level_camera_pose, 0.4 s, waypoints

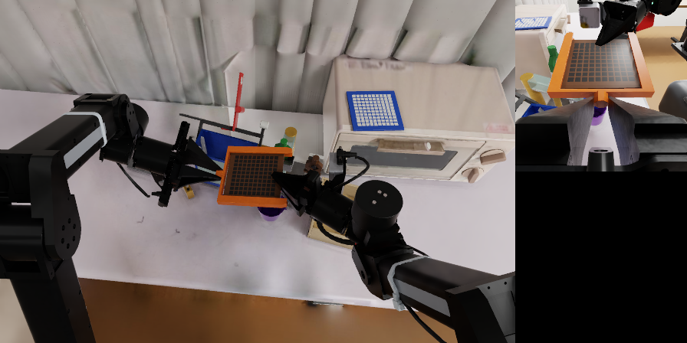R 38 593 315, -79 14 60, -16 -99 2, 4. L -73 609 333, 94 33 -13, -14 -1 -99, 15. Camera 822, 0 87 48, 100 0 0
R509648329421514560484401502004 L482652333594533487486499401015

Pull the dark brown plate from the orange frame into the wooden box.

R515648328422514561484401502000 L475654334593534487487499401000
